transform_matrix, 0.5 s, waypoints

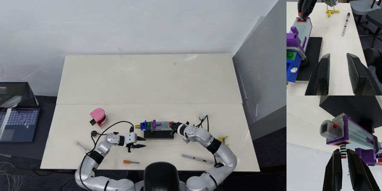R 322 -88 138, 51 42 -75, -70 71 -8, 8. L 228 62 149, -3 -92 -38, -100 2 3, 23. Camera -9 57 1138, 45 0 -89, -2 -100 -1
right matrix: -0.500 -0.697 0.514 0.322 -0.559 0.713 0.423 -0.088 -0.662 -0.076 -0.746 0.138; gripper: 0.008
left matrix: 0.019 -0.999 -0.029 0.228 -0.380 0.020 -0.925 0.062 0.925 0.029 -0.380 0.149; gripper: 0.023

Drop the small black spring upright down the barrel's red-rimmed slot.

right matrix: -0.504 -0.689 0.520 0.323 -0.554 0.720 0.418 -0.089 -0.663 -0.078 -0.745 0.134; gripper: 0.000
left matrix: 0.012 -1.000 -0.023 0.227 -0.381 0.017 -0.925 0.062 0.925 0.020 -0.380 0.149
